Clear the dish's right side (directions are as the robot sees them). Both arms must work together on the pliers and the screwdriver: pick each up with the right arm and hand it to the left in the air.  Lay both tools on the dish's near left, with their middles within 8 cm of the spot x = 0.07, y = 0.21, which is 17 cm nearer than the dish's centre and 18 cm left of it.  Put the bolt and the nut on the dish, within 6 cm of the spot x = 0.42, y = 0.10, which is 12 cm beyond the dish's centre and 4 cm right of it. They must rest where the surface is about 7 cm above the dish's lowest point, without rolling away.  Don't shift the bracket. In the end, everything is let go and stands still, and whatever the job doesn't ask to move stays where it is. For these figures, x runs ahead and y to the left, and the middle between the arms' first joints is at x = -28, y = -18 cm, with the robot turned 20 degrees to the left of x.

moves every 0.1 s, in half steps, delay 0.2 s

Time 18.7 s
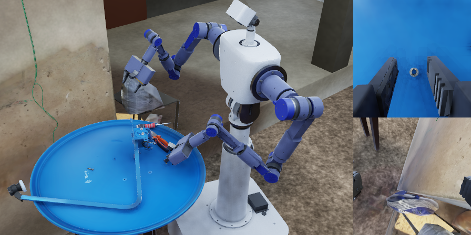C535 R435782729447582478426467558082e496791793 L489808611434572522533501594024e607807590

L497512501
L497510501
L500510500
L500506500
hold
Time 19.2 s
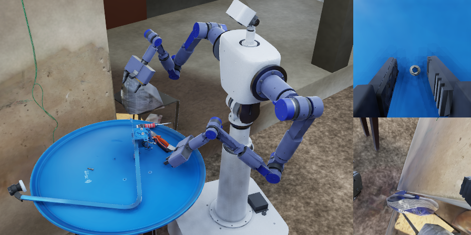C535 R435782729447582478426467558082e496791793 L488811611434572522533501594024e609807590

hold
hold
L500500500500500500476
L500500500500500500476
L500500500499500502488
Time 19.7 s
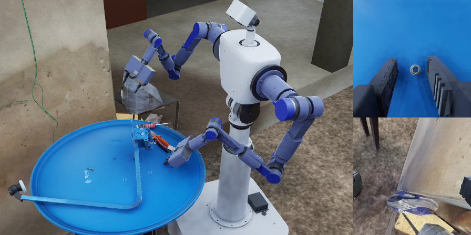C535 R435782729447582478426467558082e496791793 L488811611434572523533501594018e609807589

L500500500500500500494
L502500501500500500494
L500500500500500500494
hold
hold
